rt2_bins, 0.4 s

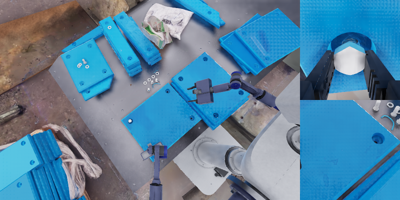R 355 -94 221, 48 53 -70, 74 -67 0, 80. L 241 339 63, -13 2 -99, -21 -98 1, 22. Camera 326 287 1196, 18 -16 -97, -67 -74 -1

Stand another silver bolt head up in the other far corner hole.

0 128 128 128 128 128 128 5 126 128 127 129 130 128 151
